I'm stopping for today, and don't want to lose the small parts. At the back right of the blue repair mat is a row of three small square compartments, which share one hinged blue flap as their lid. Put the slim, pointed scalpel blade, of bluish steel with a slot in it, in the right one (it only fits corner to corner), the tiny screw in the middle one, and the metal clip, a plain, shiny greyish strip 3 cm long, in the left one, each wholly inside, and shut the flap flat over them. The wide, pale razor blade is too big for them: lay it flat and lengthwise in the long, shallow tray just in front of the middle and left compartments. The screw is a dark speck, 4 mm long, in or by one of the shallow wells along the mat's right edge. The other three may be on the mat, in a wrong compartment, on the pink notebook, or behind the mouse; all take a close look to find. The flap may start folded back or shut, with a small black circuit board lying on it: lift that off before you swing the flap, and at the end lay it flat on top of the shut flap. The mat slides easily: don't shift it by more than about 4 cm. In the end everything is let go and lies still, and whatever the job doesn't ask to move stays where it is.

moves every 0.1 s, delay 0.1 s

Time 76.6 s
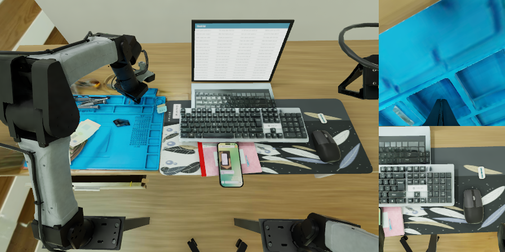C563 R587569305501590545600499499098 L447640346500600499586499450001

hold
R508512505500499501495 L500499500500500500514
R515523511499499501495 L500499500500500500510
R516526513499498502494 L500499501501500500505
R516527518500496502494 L500499501
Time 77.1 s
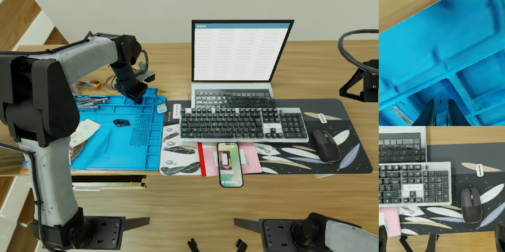C563 R592575305502591542600499497092 L447640346500600499586499450012

R517528522502495502494
R514526519502495502494
R515528520502495502494 L500492500
R516528522502494503494 L500485500500500500500
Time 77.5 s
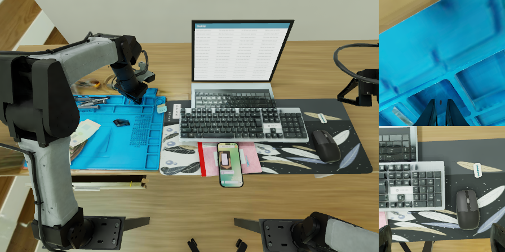C563 R597583309500591540600501498084 L447640346500600499586499450011

R515525520502495503494 L500482500
R516528521501495503494 L501476502
R516530521502495503494 L501472503500500500500
R514526518502495502494 L500473502
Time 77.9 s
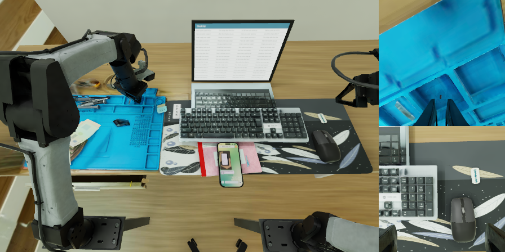C563 R602591314498592540600503500075 L447637347500600499586499450011

R516530518501495503494 L497471499500502500500
R517530520502495503494 L493474494498504501500
R515527518502496503494 L493476494498504501500
R515531517501496503494 L485472494500509500500
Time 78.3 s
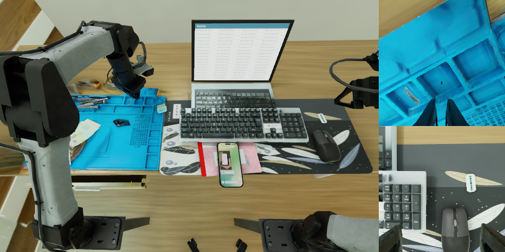C563 R609600318495592539600504502066 L446632347500600498585499448011

R516531518501495503494 L478471492501514500500
R514528517501495503494 L477473491501514500500
R515531517501496503494 L474471489502516500500
R516531518501496503494 L474473488502519500500
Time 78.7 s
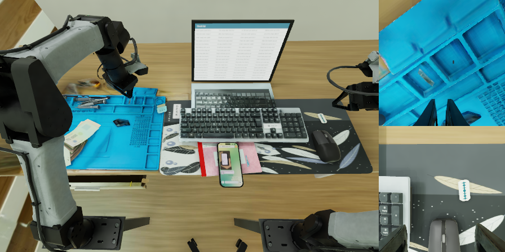C563 R614610323493593537600506504058 L440628346500600497580498440011

R514526517502496503494 L478477488502518500500
R516529517502496503494 L474478488502520500500
R517528519503496502494 L472477488502522500500
R514521518504496502494 L477479490502519500500
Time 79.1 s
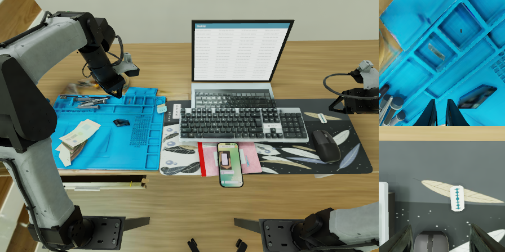C563 R619620326490593535600508505049 L432624342500600497569497427011

R510521516505496501494 L474477489503520500500
R506521513506497500494 L472477487502523501500
R503523510507497499494 L467476484502526501500
R500529505506498500494 L463474485503528501500
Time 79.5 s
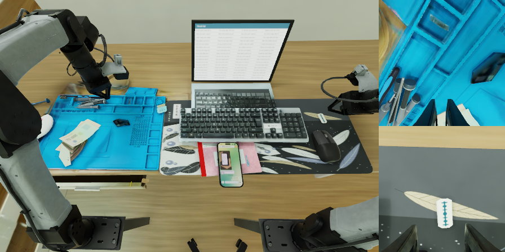C563 R623627330492592539600506507039 L422621339501600497551497414011

R499531502505498500495 L462474483502529501500
R499529504506498499500 L463475482502529501500
R499520505505498500500 L467477482501528501500
R499512506504498500500 L472479483500526501500
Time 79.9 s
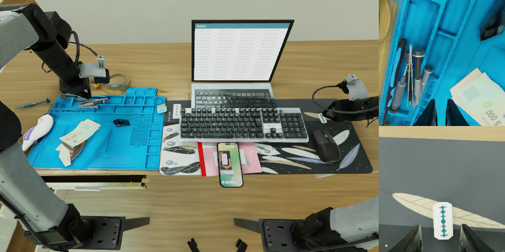C563 R623636329493591541600504508034 L410616336501600499529499404011

R499506505503498501500 L477481485500523501500
R498505503502498502500 L486484489500517501500
R496506500501498503500 L489482490501514501500
R495506499500499503500 L490481491502512501500
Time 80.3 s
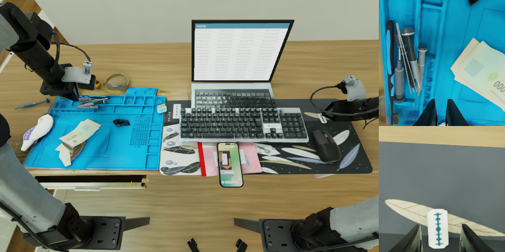C563 R624636331494590544600502508034 L404615333501600498512497401011

R495506499500499503500 L489480492502510501500
R497505498 L489480492502509501500
R498503499 L491482493502508501500
L492481494502508501500
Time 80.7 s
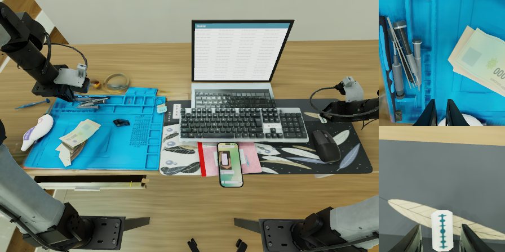C563 R623637331491590544599505509034 L401614331501600497503497400011

L492480494503507501500
L492480494503506501500
L495481496503504502500
L498482496502503501500
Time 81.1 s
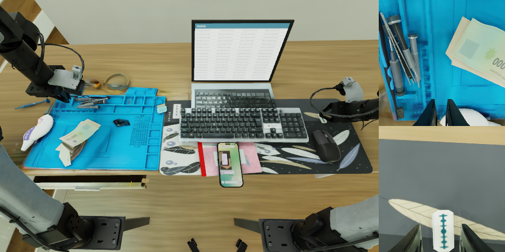C563 R623637331491589544599505509034 L398614331501600498498498400011

L500483497502502501500
L500483497
L500484497
L500484497
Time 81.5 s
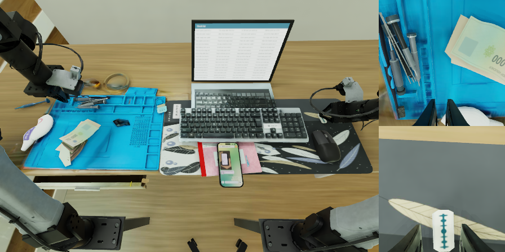C563 R623637331491589544599505509034 L398613330501600498496498400011

L500486498
L500489498
L500496499
hold
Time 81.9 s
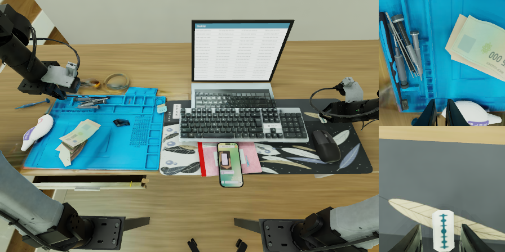C563 R623637331491589544599505509034 L398609330501600500496500400011

L499503500
L499503500
L499503500
L500503500
L500503501
L500503501
L500502501
L500502500
L500502501
L500502501
L500502501
L500502501
L500502501
L500502501
L500502501
R500503499 L500502500
R500506497500499499500 L500502500
R500508497501499499500 L500502500
R501507498 L500502500
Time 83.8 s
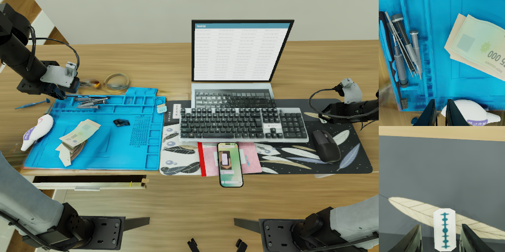C563 R622639329491590543599506510034 L398608330500600500496500400011

R503504501503499498500
R503502503503499498500
R502501503503499498500
R502501503
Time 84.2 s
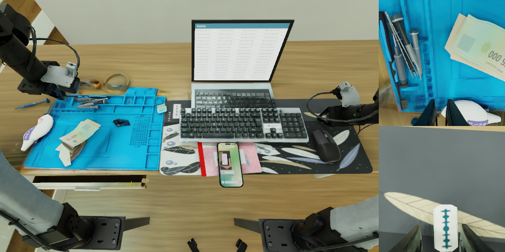C563 R622641329492589544599504510034 L398609330500600500496500400011

R502501503
R502500503
R501501502
R501501501
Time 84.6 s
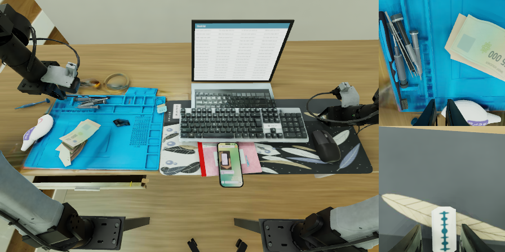C563 R623641329492589545599503510034 L398609330500600500496500400011

R501502501
R501502501502500499500
R500503501
R500504501
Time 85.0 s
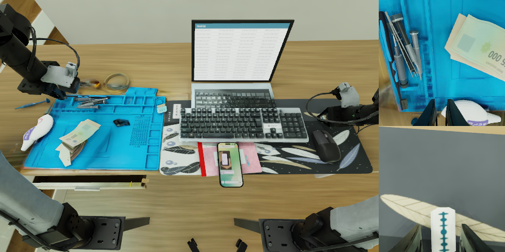C563 R623641329493589545599503510034 L398609330500600500496500400011

R501502503503500499500
R501504502
R500503501
R499503499
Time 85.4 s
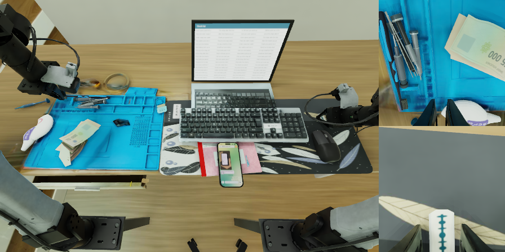C563 R623642330494588548599501510034 L398609330500600500496500400011

R499503499
R499503498
R498503498
R498503498
R498503498
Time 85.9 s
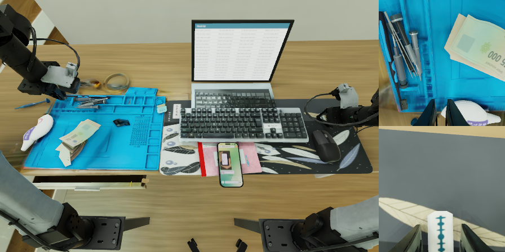C563 R623642330494587549599501510034 L398609330500600500496500400011

R498503498
R498503498499500500495
R498503498499500500495
R498503497498500500494
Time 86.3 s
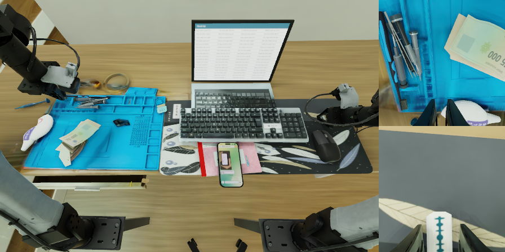C563 R624642330494587549599501510030 L398609330500600500496500400011

R498503497498500501494
R498503497498500501494
R498503497498500500494
R498503497498500500494
